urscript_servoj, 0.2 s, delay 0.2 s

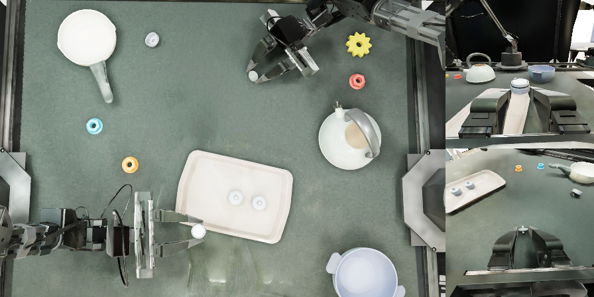R joints -56 37 8 66 69 -132, 257 -75 20, -50 70 -51, 82 58 -1, 21. L joints -16 28 57 -15 -89 2, -55 40 96, 1 -100 8, -100 -1 0, 24. Camera 7 17 856, 11 -3 -99, 0 -100 3
servoj([-0.9775, 0.6510, 0.1364, 1.1559, 1.1985, -2.2984]) # right
rq_move(148) # right
servoj([-0.2857, 0.4903, 0.9966, -0.2686, -1.5490, 0.0343]) # left
rq_move(135) # left

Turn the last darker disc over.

rq_move(54) # right
rq_move(179) # left
